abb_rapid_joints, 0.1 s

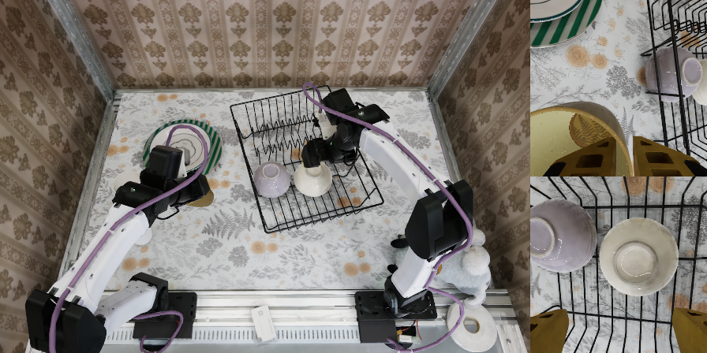R joints 24 100 90 -63 -8 10, 345 -124 179, 21 24 -95, 27 -95 -18, 68. L joints -18 59 49 -41 9 -36, 265 189 184, 52 -35 -78, 12 -88 47, 6. Camera -164 24 992, 49 0 -87, 0 -100 0
T_ROB_R: MoveAbsJ [24.0,99.5,90.0,-63.0,-8.1,10.4], vmax, fine, tool0;
T_ROB_R: g_MoveTo 67.6;
T_ROB_L: MoveAbsJ [-18.5,59.5,49.0,-40.9,9.0,-36.2], vmax, fine, tool0;
T_ROB_L: g_MoveTo 5.9;

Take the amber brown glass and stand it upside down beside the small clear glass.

T_ROB_R: MoveAbsJ [25.9,110.8,101.2,-72.3,-0.1,12.0], vmax, fine, tool0;
T_ROB_R: g_MoveTo 66.7;
T_ROB_L: MoveAbsJ [-16.8,67.1,52.8,-49.5,-3.6,-19.6], vmax, fine, tool0;
T_ROB_L: g_MoveTo 0.0;
